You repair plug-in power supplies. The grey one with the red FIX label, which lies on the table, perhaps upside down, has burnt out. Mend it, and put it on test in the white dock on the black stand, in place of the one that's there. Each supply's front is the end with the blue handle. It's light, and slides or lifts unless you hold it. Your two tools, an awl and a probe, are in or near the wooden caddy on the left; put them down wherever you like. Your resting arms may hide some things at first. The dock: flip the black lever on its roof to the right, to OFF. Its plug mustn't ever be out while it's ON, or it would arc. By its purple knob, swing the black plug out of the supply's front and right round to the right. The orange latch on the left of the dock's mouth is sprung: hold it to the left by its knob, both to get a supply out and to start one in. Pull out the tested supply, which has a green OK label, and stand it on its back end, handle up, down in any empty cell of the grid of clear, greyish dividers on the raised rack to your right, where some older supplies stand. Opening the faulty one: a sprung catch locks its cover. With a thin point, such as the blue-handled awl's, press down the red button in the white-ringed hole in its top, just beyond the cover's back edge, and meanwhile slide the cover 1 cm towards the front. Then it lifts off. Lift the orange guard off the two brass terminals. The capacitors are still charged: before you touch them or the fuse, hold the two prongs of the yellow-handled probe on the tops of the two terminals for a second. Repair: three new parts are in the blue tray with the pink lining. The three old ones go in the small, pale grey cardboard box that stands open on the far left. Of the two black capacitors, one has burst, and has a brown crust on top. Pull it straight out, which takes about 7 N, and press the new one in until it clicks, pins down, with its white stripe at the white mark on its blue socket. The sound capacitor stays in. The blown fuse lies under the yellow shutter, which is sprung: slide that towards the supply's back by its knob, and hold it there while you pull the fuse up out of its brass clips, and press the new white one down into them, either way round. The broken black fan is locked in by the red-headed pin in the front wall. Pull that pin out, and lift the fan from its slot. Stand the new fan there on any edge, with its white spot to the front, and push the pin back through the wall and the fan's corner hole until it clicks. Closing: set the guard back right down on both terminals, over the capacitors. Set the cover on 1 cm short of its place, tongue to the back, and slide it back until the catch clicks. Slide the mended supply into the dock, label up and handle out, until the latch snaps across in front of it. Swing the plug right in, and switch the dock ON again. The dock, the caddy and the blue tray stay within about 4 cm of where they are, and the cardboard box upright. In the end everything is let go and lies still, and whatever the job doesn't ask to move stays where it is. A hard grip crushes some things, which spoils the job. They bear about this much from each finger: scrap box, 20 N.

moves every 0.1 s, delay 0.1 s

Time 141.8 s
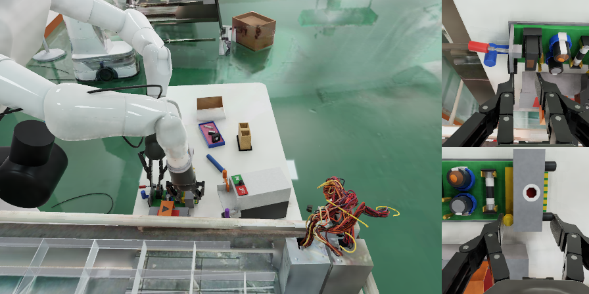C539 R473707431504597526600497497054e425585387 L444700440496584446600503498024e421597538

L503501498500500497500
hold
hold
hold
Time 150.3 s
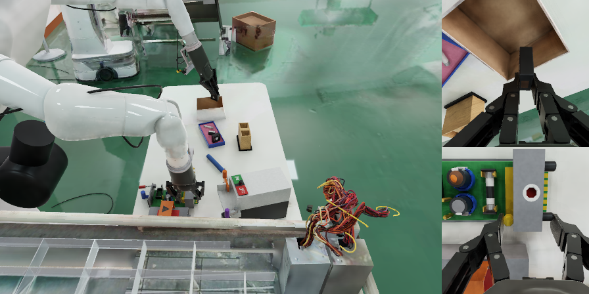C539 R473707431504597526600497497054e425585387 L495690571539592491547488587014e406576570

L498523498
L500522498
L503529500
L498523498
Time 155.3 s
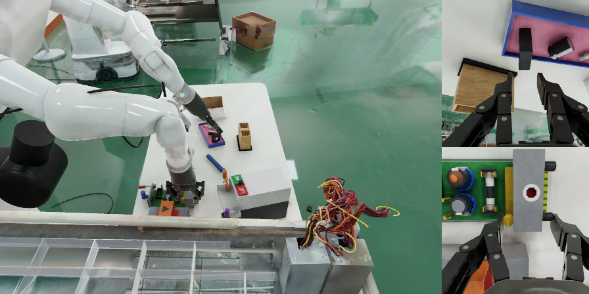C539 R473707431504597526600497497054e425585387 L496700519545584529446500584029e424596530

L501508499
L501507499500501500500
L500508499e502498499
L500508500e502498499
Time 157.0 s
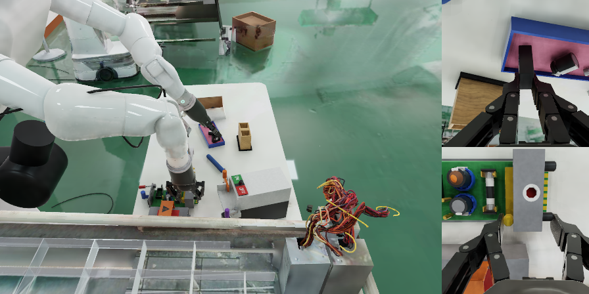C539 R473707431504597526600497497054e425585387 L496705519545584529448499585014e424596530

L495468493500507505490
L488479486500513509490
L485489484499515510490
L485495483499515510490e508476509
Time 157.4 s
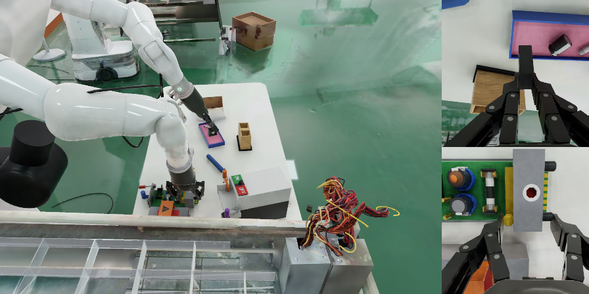C539 R473707431504597526600497497054e425585387 L493694514541588523461495592014e427588534

L485498483498515510490e507477508
L486498482498517509490
L486498485497516508490
L485499483496516508490
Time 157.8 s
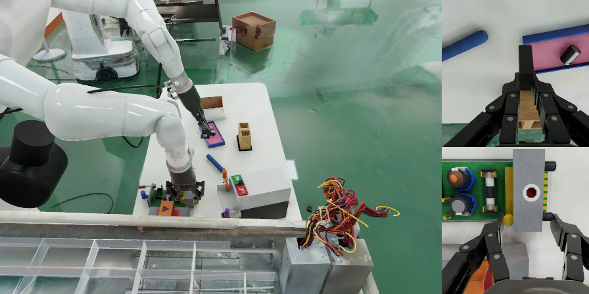C539 R473707431504597526600497497054e425585387 L486694507533594511486493599014e429581537

L486498483495516506490
L487497482495516505490
L486498483495517505490
L487497482494517504490
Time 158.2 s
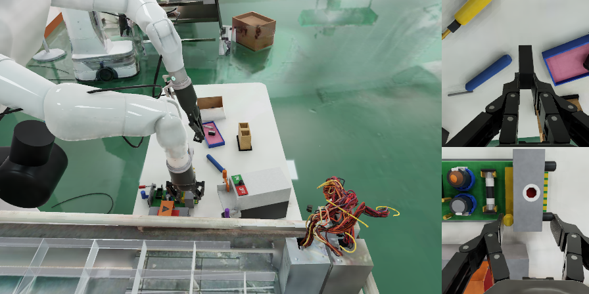C539 R473707431504597526600497497054e425585387 L480693499525597498513499599014e428578543

L486498484493516502490
L487498483493516502490
L485499483494517501490
L486497481493517500490
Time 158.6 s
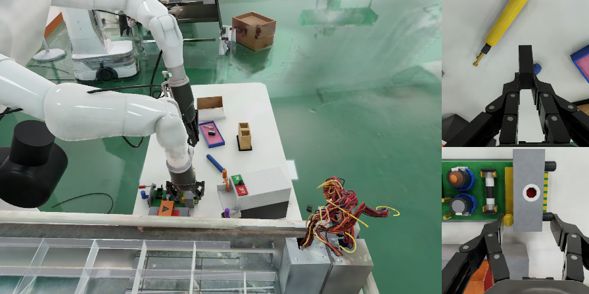C539 R473707431504597526600497497054e425585387 L474693491519597483539508592014e425577548

L484498482493517500490
L485498482493516499490
L485498482493516498490
L485498481492517498490
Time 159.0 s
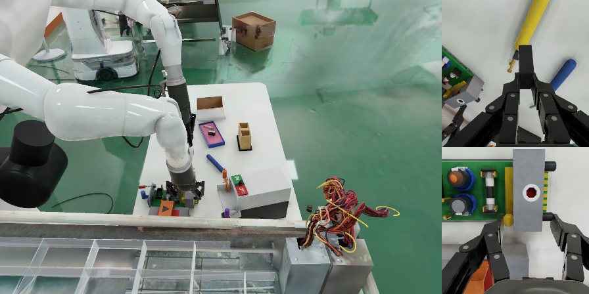C539 R473707431504597526600497497054e425585387 L468692483514594470563515576014e422579553

L485498481492517497490
L485498482493515496490
L484498481493516495490
L484498480492516495490
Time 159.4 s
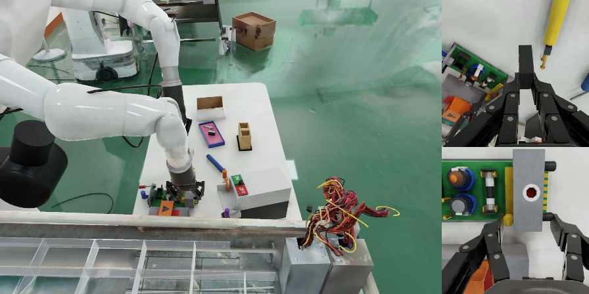C539 R473707431504597526600497497054e425585387 L461692475509590457582517555014e418582556

L484498480492515494490
L485498481493515494490
L484497480493515493490
L485497479493515493490
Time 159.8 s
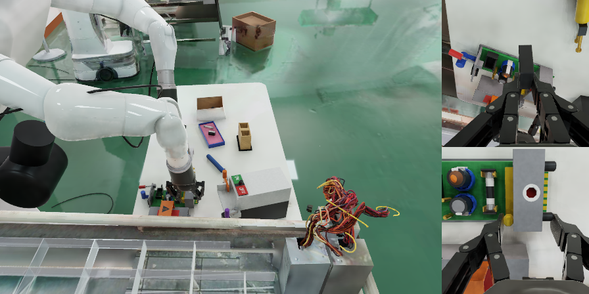C539 R473707431504597526600497497054e425585387 L455691466506584446594513531014e414586558

L483498479493515492490
L484498478492514492490
L484501473493512494490
L489503471495508497490
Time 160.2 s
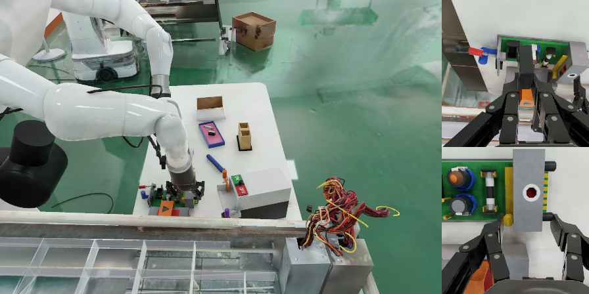C539 R473707431504597526600497497054e425585387 L448691457502578437600503507014e411591558

L491501471495507497490
L495500483497505498490
L498502487
L500502486
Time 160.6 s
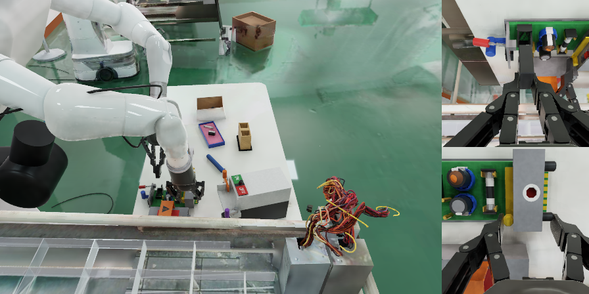C539 R473707431504597526600497497054e425585387 L445691448499574433600500498014e411596554

L500502486
L500502490
L500502491
L500502493
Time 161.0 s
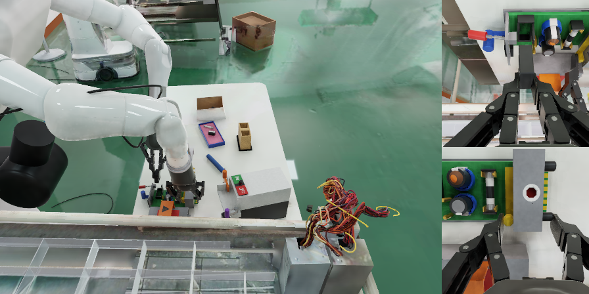C539 R473707431504597526600497497054e425585387 L444692443499574433600500498014e413597551

L500502493
L500502493
L500502494
L500501497
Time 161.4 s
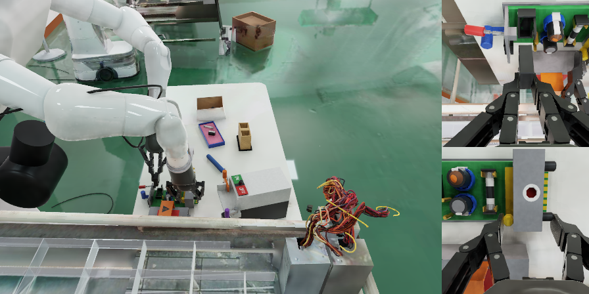C539 R473707431504597526600497497054e425585387 L444693440499574433600500498014e414598549

hold
hold
hold
L500504499501499499490
L500508498502499498490
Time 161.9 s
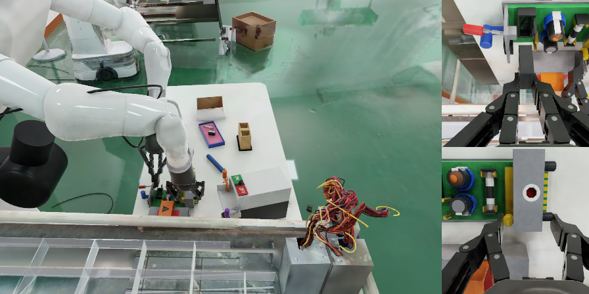C539 R473707431504597526600497497054e425585387 L444693439499574433600500499014e414598548

L498513499
L499515500
L500516501
L501514499
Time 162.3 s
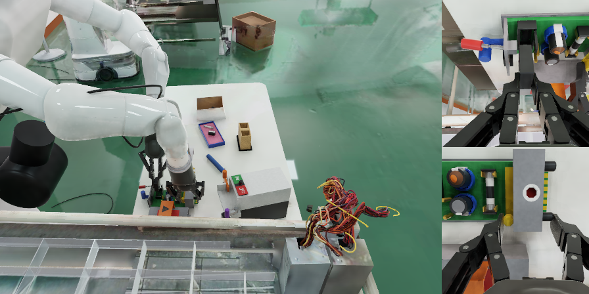C539 R473707431504597526600497497054e425585387 L444699439501576435600498498014e413600547

L502510498
L501507499
L501503500
L500502502
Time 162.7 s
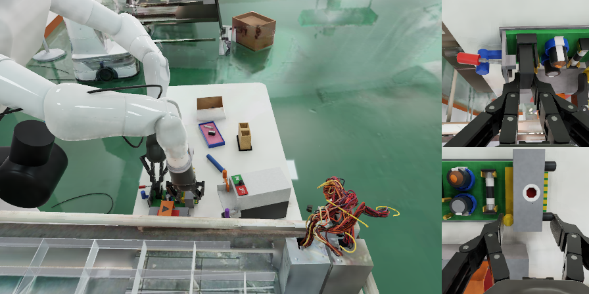C539 R473707431504597526600497497054e425585387 L445703439501575434600498499014e412603545

L500502504
L500502506
L500504504504499500490
L500508502508499500490
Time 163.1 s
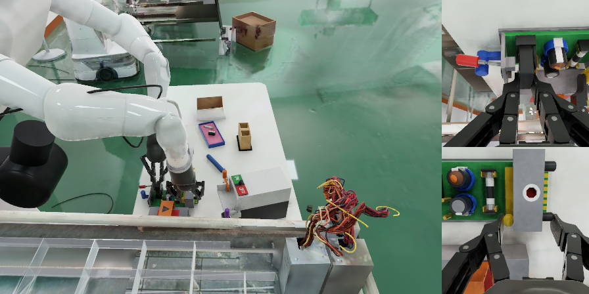C539 R472707432504597526600497497054e425585387 L445703440501576435600498500014e412603545

L499507502506502499490
L499506502505502499490
L499506501507500500490
L499507500508501499490
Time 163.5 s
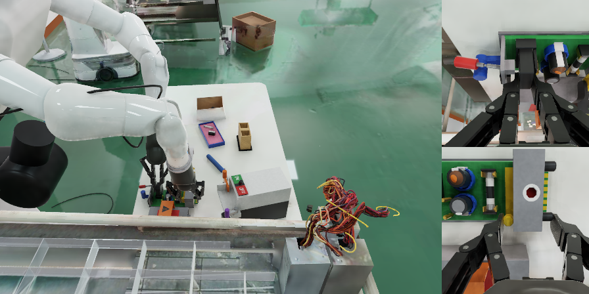C539 R472707432504597526600497497054e425585387 L445705439501581441600499500014e416601542

L499507500508502499490
L499504501505502500490
L499502501
L499502503
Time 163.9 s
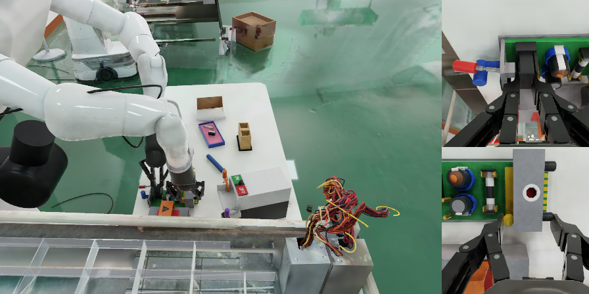C539 R472707431504597526600497497054e425585387 L445707439501585448600498499014e420599537

L499502503
L499502503
L499502503
L500502502
L500502502
L499501502
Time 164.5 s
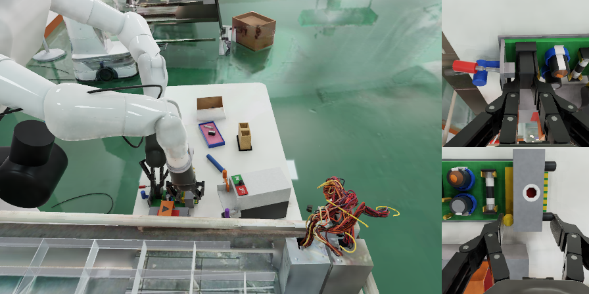C539 R472707431504597526600497497054e425585387 L445707439501585448600498498014e420599536

L499501502
L500502502
L500501502
L500501502
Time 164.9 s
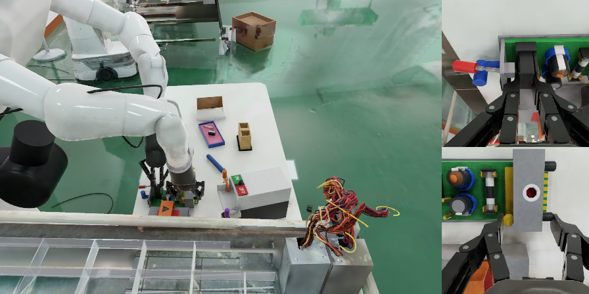C539 R472707431504597526600497497054e425585387 L445707439501585448600498498014e420599536

L500501502500500500514
L500501502500500500512
L500501501500499500509
hold
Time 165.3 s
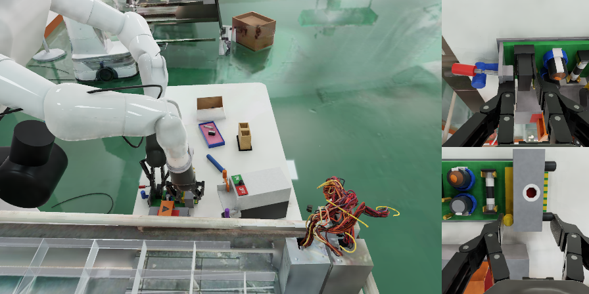C539 R472707431504597526600497497054e425585387 L445707439501585448600498499023e420599537

L498500499
L498500499
L498500500
L498490500
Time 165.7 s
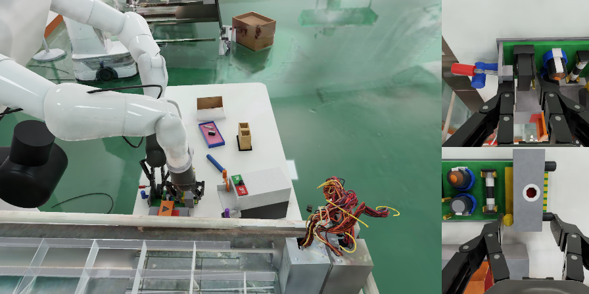C539 R472707431504597526600497497054e425585387 L445707439501585448600498499023e420598537

L498481500
L496480507499498504500
L490484514498496508500
L482490521499493511500
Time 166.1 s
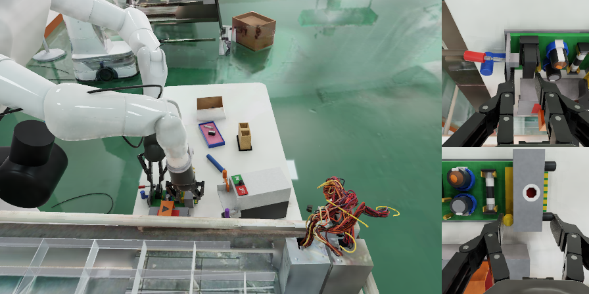C539 R472707431504597526600497497054e425585387 L442702442498585448600503500024e420596540

L486492521498492510500
L492494513498494506500
L495495511499495505500
L494494509499496505500
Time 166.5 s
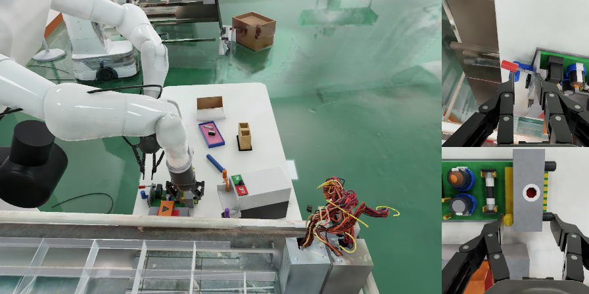C539 R472707431504597526600497497054e425585387 L435700450491584447599515508024e417595547

L497496509500496504500
L502497503502478514500
L505496498505460524500
L506497497506456527500
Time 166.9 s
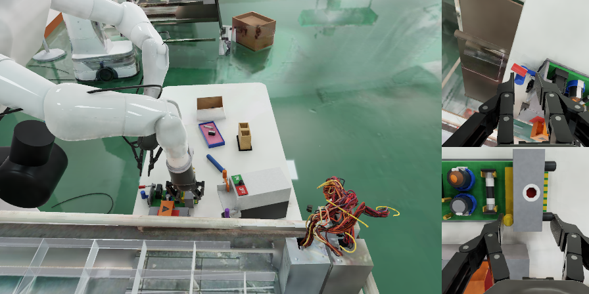C539 R472707431504597526600497497054e425585387 L431699453488583446593529524024e416594550

L506497497505458526500
L506497497505457526500
L506497497506457526500
L503500496501477514500
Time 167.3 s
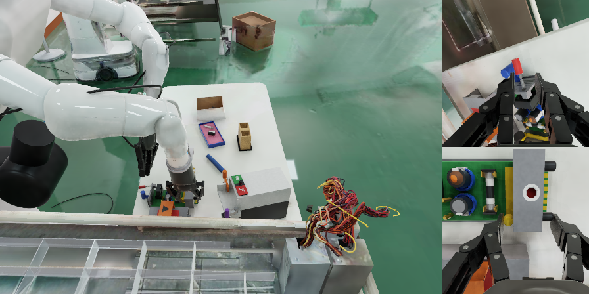C539 R472707431504597526600497497054e425585387 L431699453489584446528555579024e415594550

L501503494497496501500
L500504495497498499500
L502502494497498499500
L502502494497499499500
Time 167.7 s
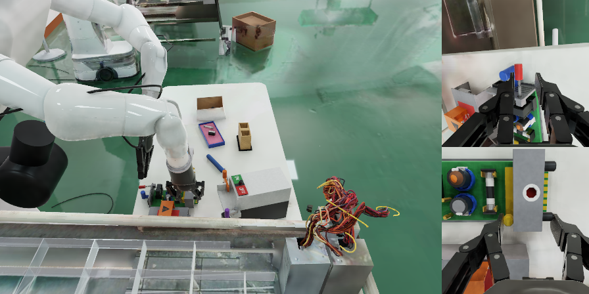C539 R472707431504597526600497497054e425585387 L429701452489582444515557581024e414596551

L503502494498499499500
L503501495498498499500
L504500496
L505499498
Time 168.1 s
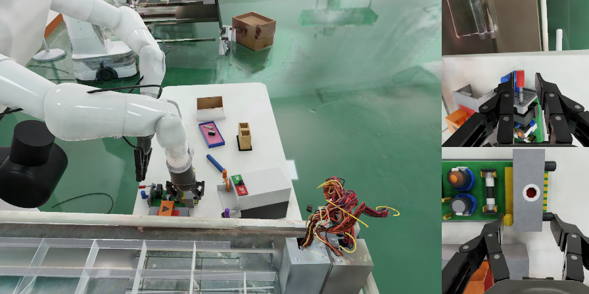C539 R472707431504597526600497497054e425585387 L427703451489581442514559579024e411598551

L507497497
L507497497
L507497497
L505498498
